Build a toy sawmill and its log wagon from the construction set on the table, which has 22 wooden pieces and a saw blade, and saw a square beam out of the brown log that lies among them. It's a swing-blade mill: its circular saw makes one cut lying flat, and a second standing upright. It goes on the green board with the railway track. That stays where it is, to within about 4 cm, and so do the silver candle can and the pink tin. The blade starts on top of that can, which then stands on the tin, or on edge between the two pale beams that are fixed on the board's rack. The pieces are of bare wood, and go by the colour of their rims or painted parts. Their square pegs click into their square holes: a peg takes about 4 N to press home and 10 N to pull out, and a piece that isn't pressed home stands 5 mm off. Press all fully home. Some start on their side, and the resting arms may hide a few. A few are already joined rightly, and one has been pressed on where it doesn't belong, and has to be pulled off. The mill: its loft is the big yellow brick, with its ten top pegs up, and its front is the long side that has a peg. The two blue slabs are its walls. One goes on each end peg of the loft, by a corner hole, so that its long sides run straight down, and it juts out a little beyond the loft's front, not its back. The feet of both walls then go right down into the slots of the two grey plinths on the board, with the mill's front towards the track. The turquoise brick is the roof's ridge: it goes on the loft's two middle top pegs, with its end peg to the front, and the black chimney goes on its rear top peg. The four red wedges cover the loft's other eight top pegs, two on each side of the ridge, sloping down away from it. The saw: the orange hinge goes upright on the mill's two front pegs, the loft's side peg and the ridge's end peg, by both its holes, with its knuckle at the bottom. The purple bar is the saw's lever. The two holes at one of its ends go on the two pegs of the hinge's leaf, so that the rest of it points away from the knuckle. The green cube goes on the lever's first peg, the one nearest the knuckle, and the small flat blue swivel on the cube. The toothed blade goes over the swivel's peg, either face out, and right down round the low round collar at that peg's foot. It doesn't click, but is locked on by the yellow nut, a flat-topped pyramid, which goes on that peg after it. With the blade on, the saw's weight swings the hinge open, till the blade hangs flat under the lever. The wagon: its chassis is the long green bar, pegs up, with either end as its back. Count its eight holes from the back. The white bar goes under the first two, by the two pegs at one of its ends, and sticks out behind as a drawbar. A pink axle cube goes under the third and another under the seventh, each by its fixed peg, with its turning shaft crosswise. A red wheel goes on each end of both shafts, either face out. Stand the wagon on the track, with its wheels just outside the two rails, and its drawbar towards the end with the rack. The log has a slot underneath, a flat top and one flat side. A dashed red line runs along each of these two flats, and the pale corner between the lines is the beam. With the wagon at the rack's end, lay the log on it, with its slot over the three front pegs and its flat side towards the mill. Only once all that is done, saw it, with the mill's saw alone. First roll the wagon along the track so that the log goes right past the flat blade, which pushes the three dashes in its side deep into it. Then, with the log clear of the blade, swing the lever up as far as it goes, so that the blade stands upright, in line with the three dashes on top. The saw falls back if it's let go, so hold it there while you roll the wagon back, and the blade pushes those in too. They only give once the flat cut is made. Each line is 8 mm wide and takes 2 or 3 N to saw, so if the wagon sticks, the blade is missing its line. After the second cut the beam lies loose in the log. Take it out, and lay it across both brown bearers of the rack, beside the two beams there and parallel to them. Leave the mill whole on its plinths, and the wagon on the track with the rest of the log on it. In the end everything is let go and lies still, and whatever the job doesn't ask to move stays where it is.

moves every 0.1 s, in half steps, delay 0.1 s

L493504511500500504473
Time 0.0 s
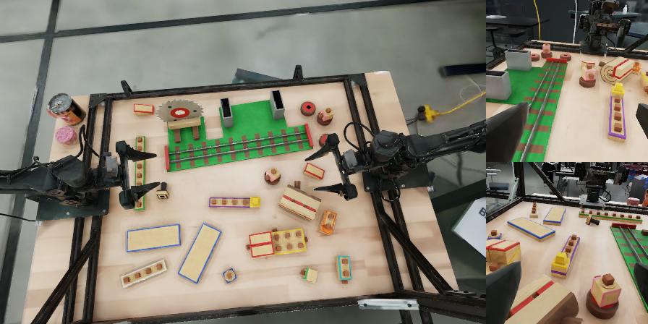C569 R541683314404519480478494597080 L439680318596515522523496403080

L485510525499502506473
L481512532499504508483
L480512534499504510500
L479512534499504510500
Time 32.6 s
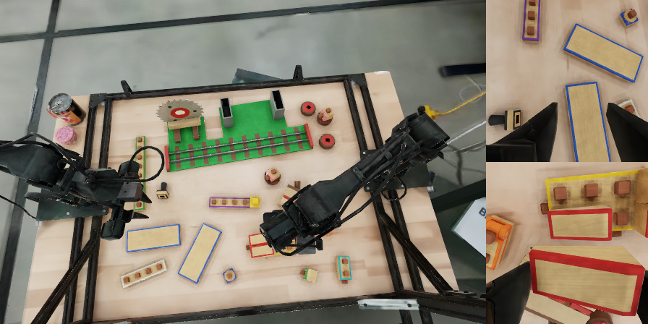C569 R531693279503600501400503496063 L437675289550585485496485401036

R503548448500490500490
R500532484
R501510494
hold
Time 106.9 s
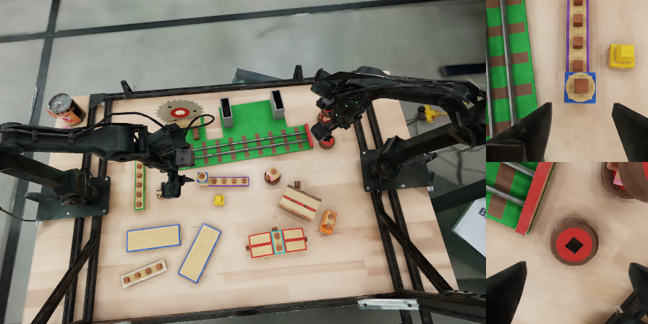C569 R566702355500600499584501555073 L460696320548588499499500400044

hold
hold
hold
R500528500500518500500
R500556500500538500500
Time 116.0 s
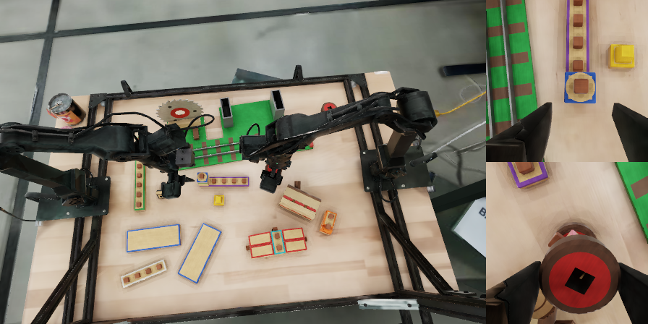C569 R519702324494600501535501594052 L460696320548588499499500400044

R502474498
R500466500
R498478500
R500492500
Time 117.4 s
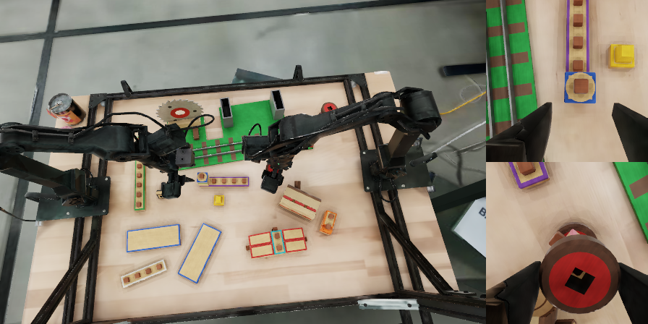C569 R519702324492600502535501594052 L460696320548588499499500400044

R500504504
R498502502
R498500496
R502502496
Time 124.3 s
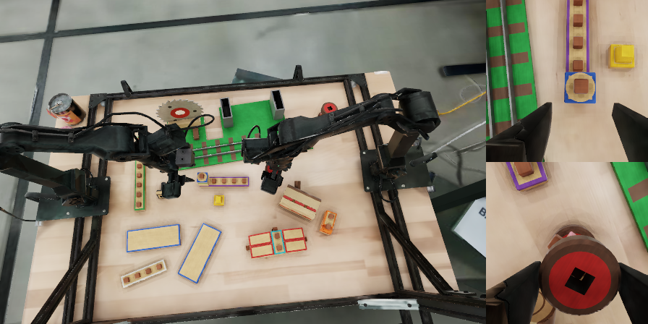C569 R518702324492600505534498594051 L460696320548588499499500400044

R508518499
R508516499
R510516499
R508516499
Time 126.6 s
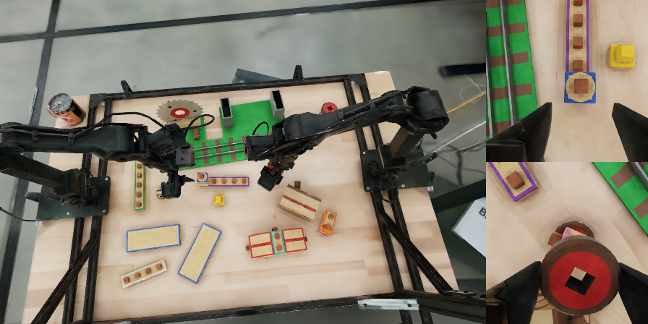C569 R520697324490599505553501585051 L460696320548588499499500400044

hold
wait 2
R496514500502498502490
R494532501504496502490
R498526502
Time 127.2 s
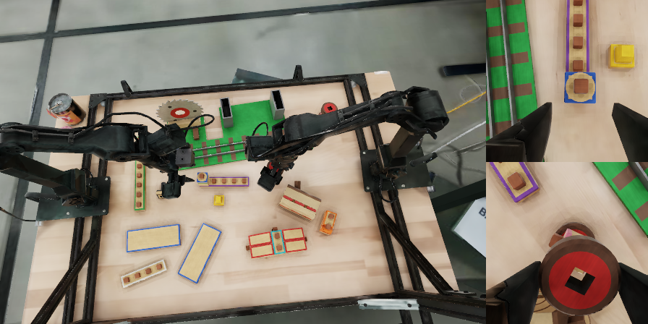C569 R519699324489599506552501585051 L460696320548588499499500400044

R500508502
R498502502
R500506502
R500506502
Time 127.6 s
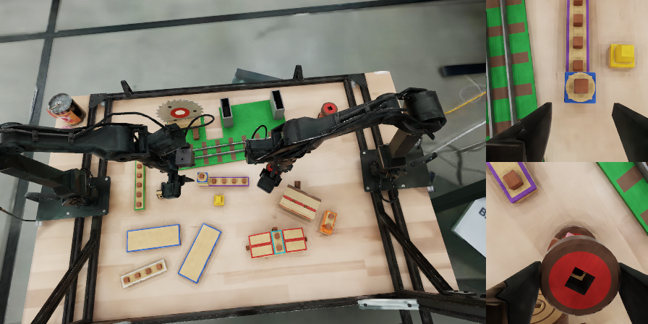C569 R519702324489599507551500586051 L460696320548588499499500400044

R500504504
R498502502
R498500496
R502502496
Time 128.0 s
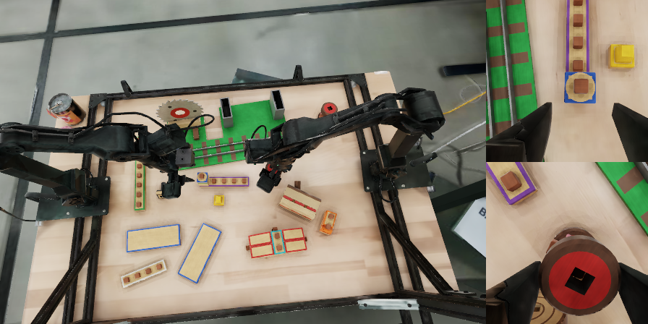C569 R518702324489599507551500586051 L460696320548588499499500400044

R504502496
R506502503
R503500506
R499500506
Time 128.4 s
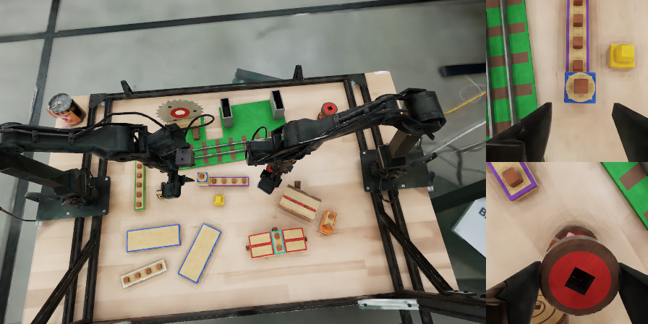C569 R519703324489599507551500586051 L460696320548588499499500400044

R496500504
R498502500
R500502498
R502504498
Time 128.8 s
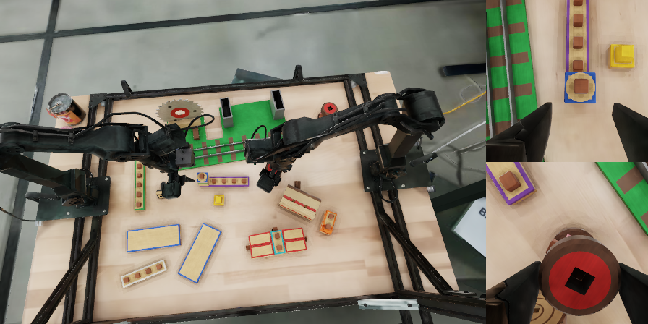C569 R519703325489599507551500586051 L460696320548588499499500400044

hold
R502508500
R504512500
R504512500
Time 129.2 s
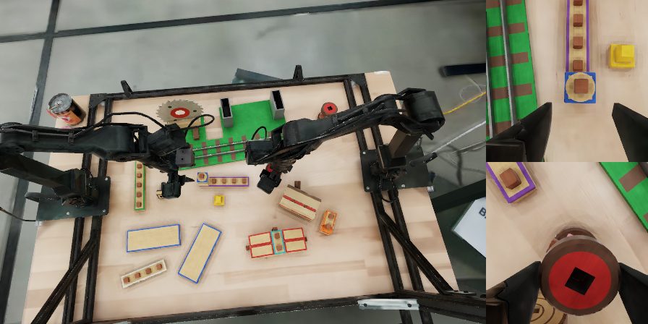C569 R519704324488599507551500586051 L460696320548588499499500400044

R504512500498500498490
R506512501
R506514501
R506510501500500496490
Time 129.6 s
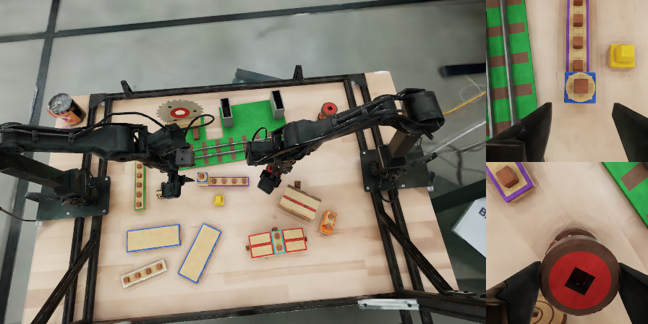C569 R519705324488599506551500586051 L460696320548588499499500400044

R506510501
R506508501
R506508501
R506508501
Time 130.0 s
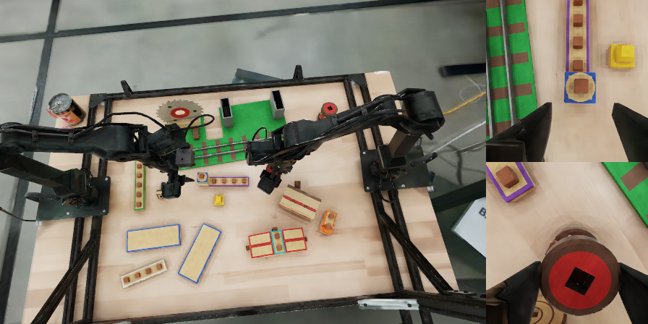C569 R519705324488599506551501586051 L460696320548588499499500400044

R506508501
R504508500
R504508500
R506508501
R504508500
R506508501
R506508501
R506508501
R506508501
R504508500
R502502500500500498490 L484510502485482511509
R498496502500500502490 L469522505470462519509
R498498502500500500515 L453530503457440532505
R500502500500500500515 L446532501448430537500
R500500500500500500513 L440528498448422541500
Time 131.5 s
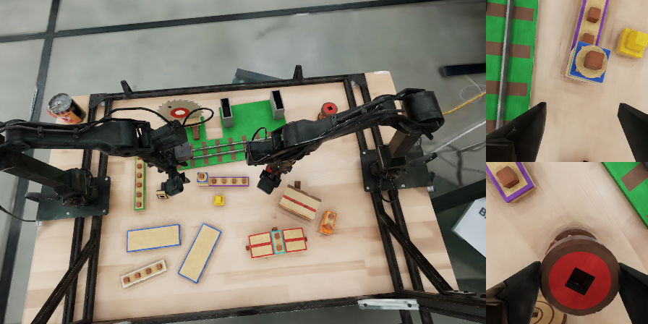C569 R519705324488599506551500586057 L453700321535593492529481406053

L442524496449420543500
R504478500 L444514492453420546500
R506458497 L445508490455420548500
R506442497 L447502489459420550500
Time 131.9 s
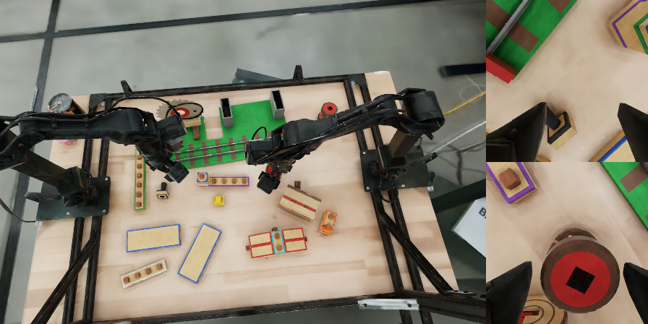C569 R519702324488599506551500586065 L441704320515596475580473446053

R510442497 L451498487461420550500
R504464498 L463494488470434541500
R502488498 L473494489477450534500
L488496495488476517500
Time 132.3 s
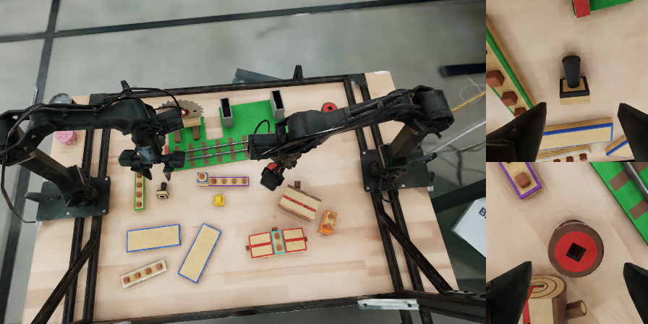C569 R520693324488599506550500586065 L433703318503591458600493493053

L496498498495492506500
hold
hold
hold
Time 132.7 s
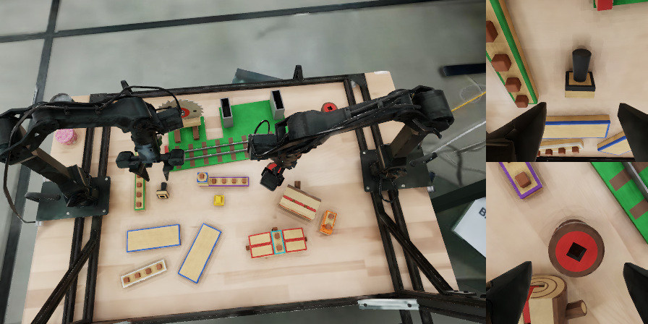C569 R520694324488599506550500586065 L431703317501589454600500503053

hold
L501526486
L503550474
L501560468500500500491
L501556472500500500491
L500544478500500500494
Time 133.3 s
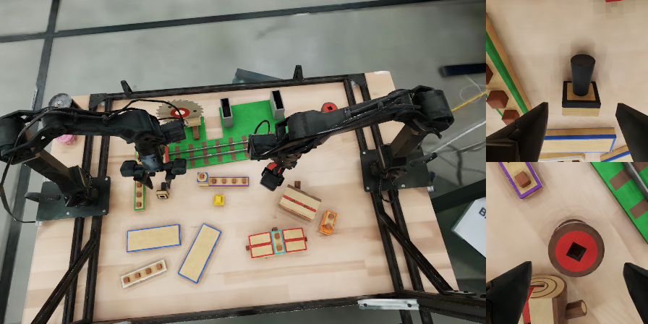C569 R520694324489599506550500586065 L432712313501589455600500503047

L502534482
L501516490500500500460
L500506496500500500460
L500500500498500500468
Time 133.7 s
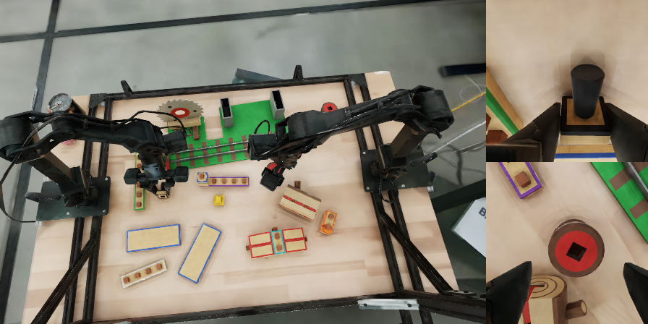C569 R520694324489599506550500586065 L432717310502589455600499503031

L500500500498500500469
L500500500500500500469
hold
hold
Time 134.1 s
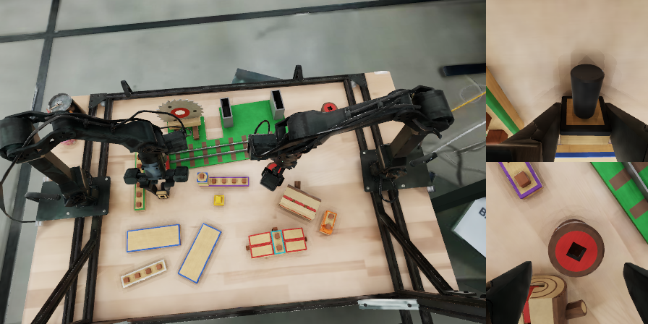C569 R520694324489599506550500586065 L432717310502589454600499503031

hold
L498470498
L496440496
L479414468502494502490
L462402440504488504490
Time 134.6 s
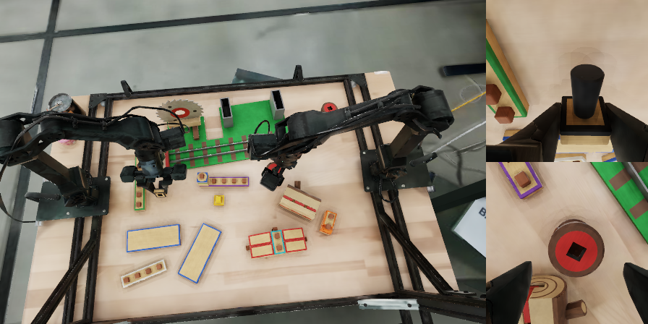C569 R520694324489599506550500586065 L431710309502589455600499503031

L476412435515500487490
L499426446527514471490
L566460481541534450490
L614490509548546442490
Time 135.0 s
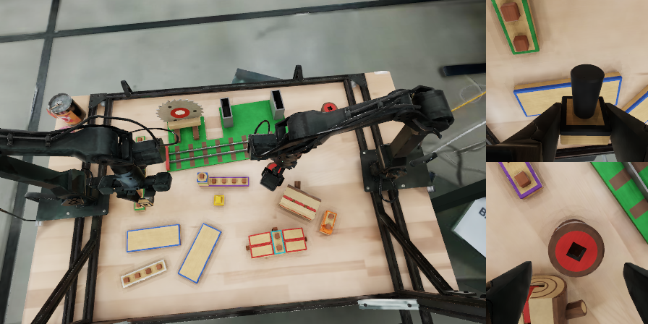C569 R520694324489599506550500586065 L430694298512593466599487498031

L641496516550550441490
L642492508550546443490
L641478496548540444490
L640468488550536445490
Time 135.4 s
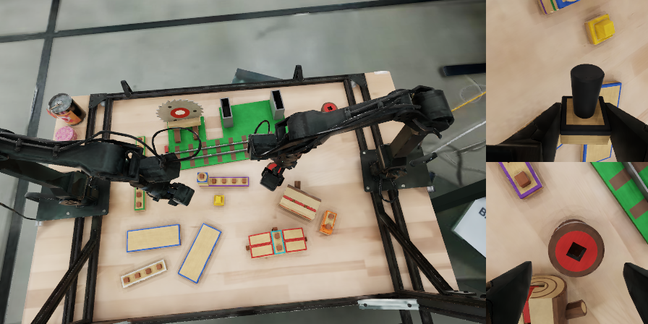C569 R520694324489599506550500586065 L457692300542590488580457458031

L635454477552530443490
L630448467550528443490
L621436456550522443490
L612428449552518441490
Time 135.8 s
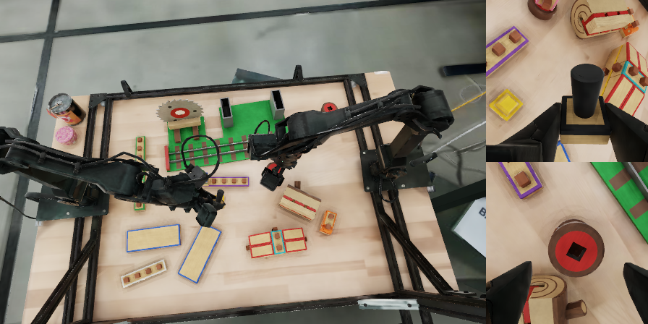C569 R520694324489599506550500586065 L484684294573568503548451427031

L595414435551508437490
L582408428549502435490
L564428418548496442490
L555454413547492452490
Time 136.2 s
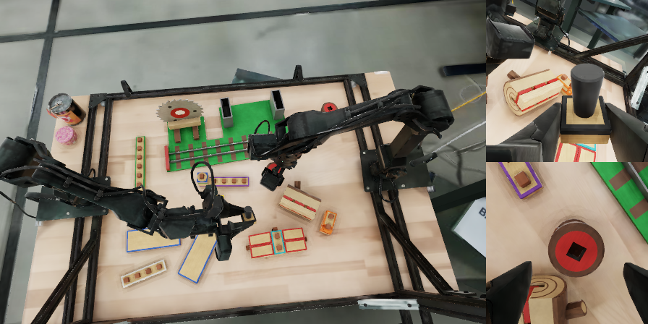C569 R520694324489599506550500586065 L503668281595527515524465409031

L563522432542500484490
L575580455537508512490
L570616479527512529490
L558620488521514532490
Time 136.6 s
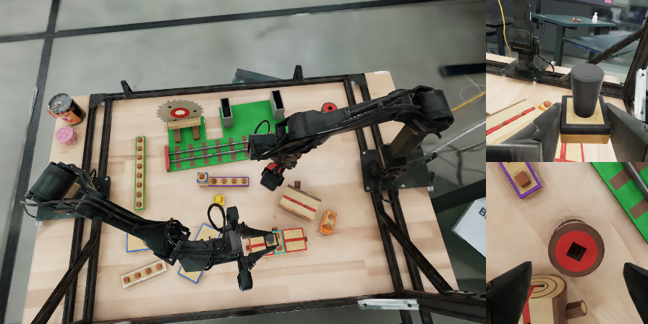C569 R520694324489599506550500586065 L516675269597515517519490402031

L535598493514510521490
L518580498507504513490
L506542497
L502512498
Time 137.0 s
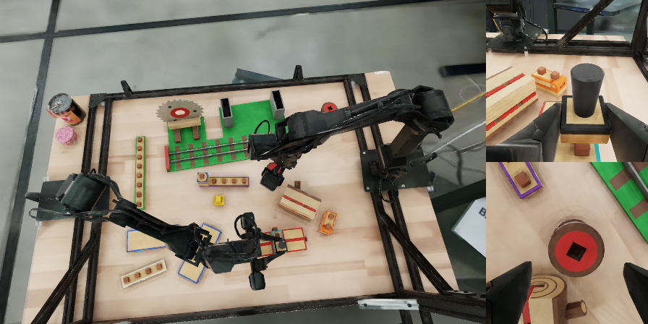C569 R520694324489599506550500586065 L522694268595528514514501401031

hold
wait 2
L498512500
L498524498500502498490
L498520498
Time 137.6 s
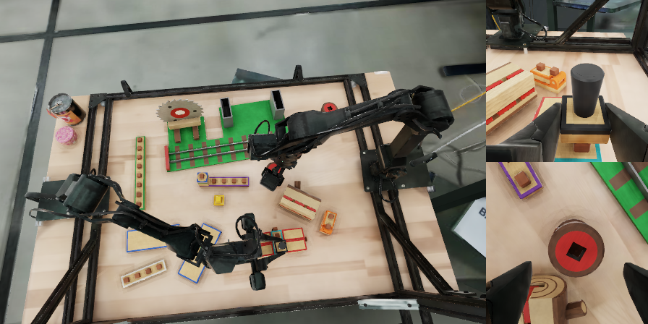C569 R520694324489599506550500586065 L522695268595527514514501401031

L500514498
L500508500
L500508498
L500504496
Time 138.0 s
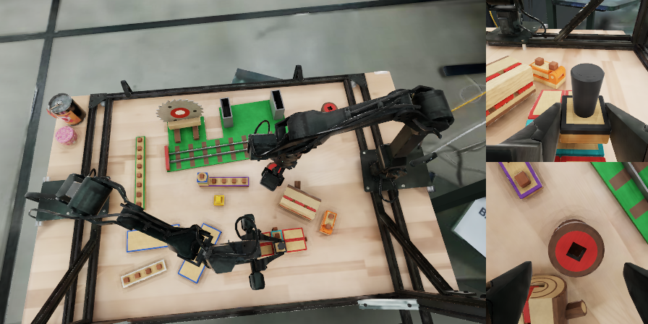C569 R520694324489599506551500586065 L522698268595527513514500401031

L502502498
L504502504
L500502504
L496500504
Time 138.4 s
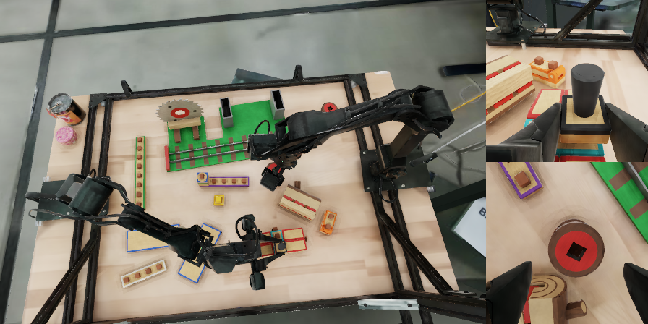C569 R520694324489599506551500586065 L523698268595527513514500401031

L494502499
L496502498
L499502494
L503504494
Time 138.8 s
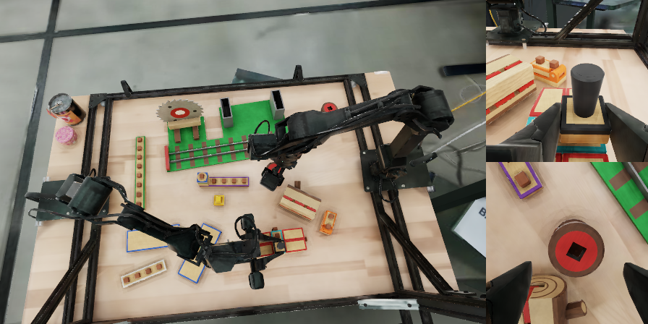C569 R520694324489599506551500586065 L522699268595527513513500401031

L502502498
L502502502
L500506504
L500508502
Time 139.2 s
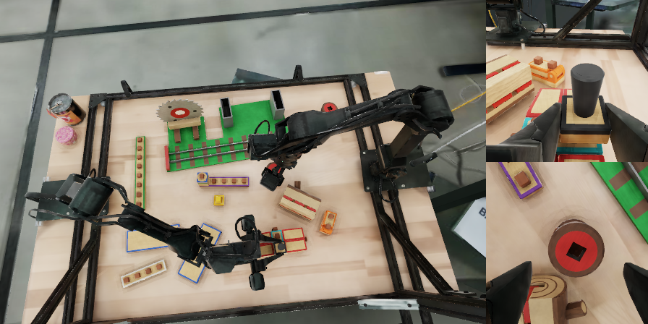C569 R520694324489599506551500586065 L522699268596527513513500401031

L500504500
hold
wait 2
L498506502
L498512502502500502490
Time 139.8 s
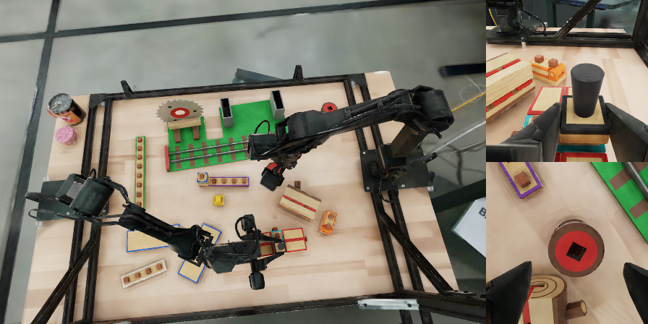C569 R520694324489599506551500586065 L522699268595527513513500401031

L498518502
L498518500502500504490
L496520500
L496520500
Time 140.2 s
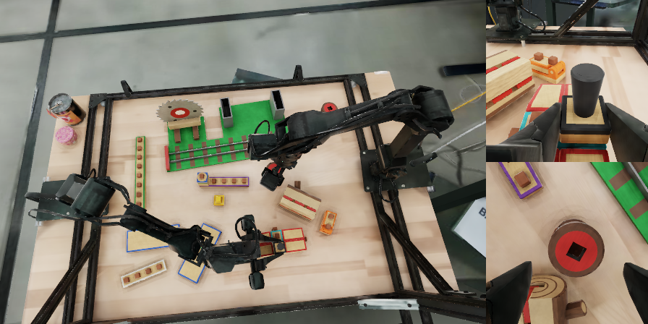C569 R520694324489599506551500586065 L522700268595527513513501401031

L496520500
L496520500502500504490
L496522502501500506490
L496524502501500506490
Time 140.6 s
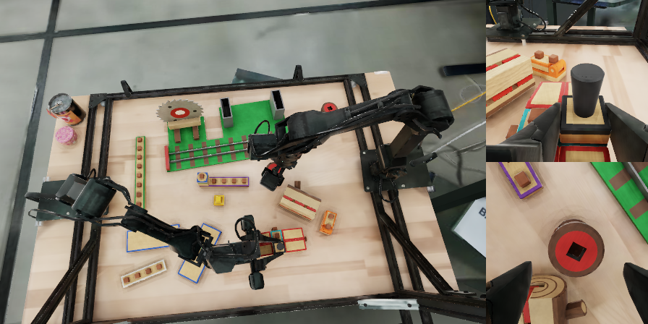C569 R520694324489599506551500586065 L522701268595527513514501401031

L496522502503500506490
L496520502
L496520502
L496520502
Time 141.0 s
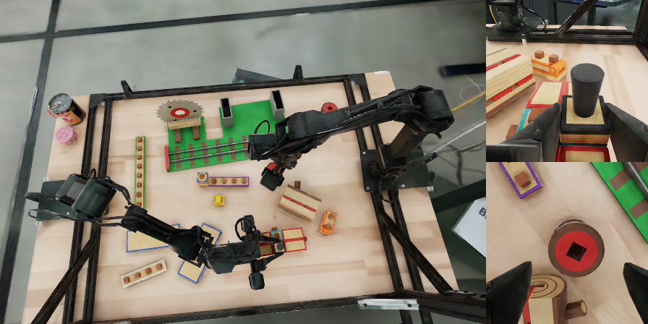C569 R520694324489599506551500586065 L522701268595527514514501401031

L496520502
L496520502
L496520502
L496520502
L496520502
L496520502
L496520502
L496520502
L496520502
L496520502
L496520502
L496520502
R464508498503488508488 L500500500500500500490
R426516495506476517488 L504482498497500494490
R386522493507464527492 L502488500498500496514
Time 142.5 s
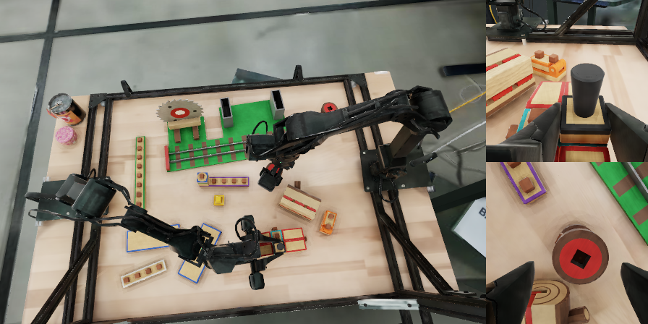C569 R516695323485599507547501588058 L522701268595527514514501401031

R368524491509456533500
R359528488511454533500
R359528488511454533500 L500498500500500500491
R384522490509462527500 L480498498500500500490
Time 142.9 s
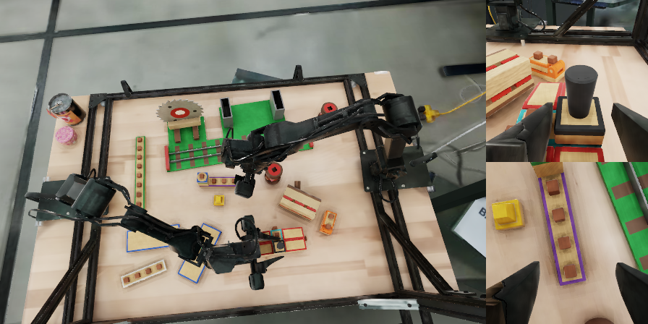C569 R490701322463593505518503598053 L522701268595527513513500401042

R410518493506470523500 L458490494500500500493
R454510495503484510500 L445488490
R486502499 L445484490
L466492495
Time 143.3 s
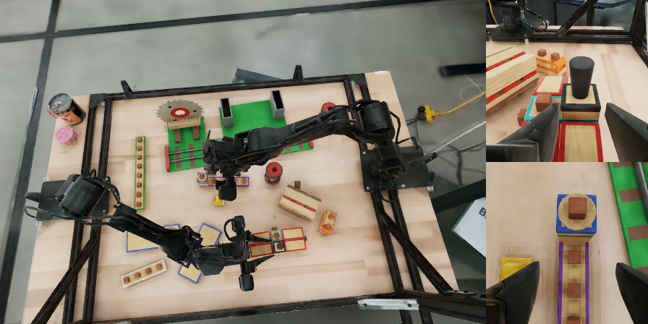C569 R475704321451587499500501600053 L514699267595527513513501401034

L488496499
hold
hold
hold
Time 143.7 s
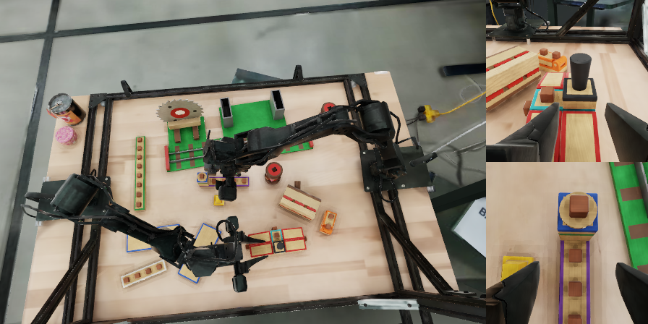C569 R475704320452587499500501600053 L511698267595527513514501401033

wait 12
R484524500
R468546501
R464556500500500502491
R468552501500502502491
R476540500500502500494
